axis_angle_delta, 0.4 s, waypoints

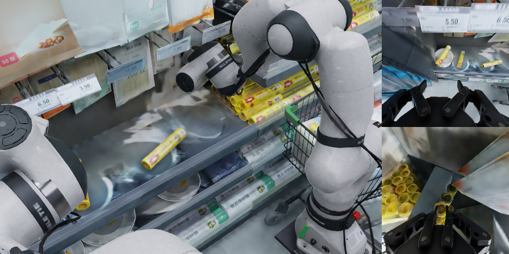R 661 -493 269, 44 -87 -22, 44 0 90, 25. L 353 361 412, 51 1 -86, 2 -100 -1, 89. Camera -264 384 1052, 58 -45 -68, -61 -79 0

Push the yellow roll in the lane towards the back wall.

right position: -0.1 -1.3 -0.1; rotation: 0.59 -0.78 0.21 1.0; gripper: 2.5
